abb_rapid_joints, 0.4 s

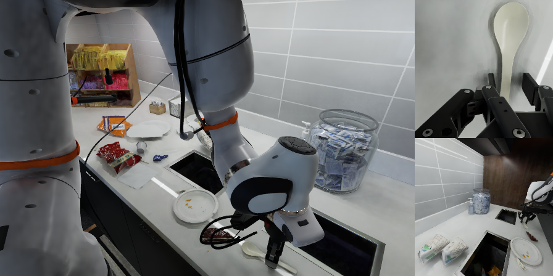R joints -19 11 -8 -151 5 163 41, 376 -205 16, 0 0 -100, 96 28 0, 38. Camera 21 -329 567, 61 62 -49, 71 -71 -1
MoveAbsJ [-19.4,11.0,-8.0,-150.9,4.7,162.8,41.2], vmax, fine, tool0;
g_MoveTo 38.5;

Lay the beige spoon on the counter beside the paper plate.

MoveAbsJ [-18.8,10.7,-8.8,-151.3,4.5,162.9,41.7], vmax, fine, tool0;
g_MoveTo 37.9;
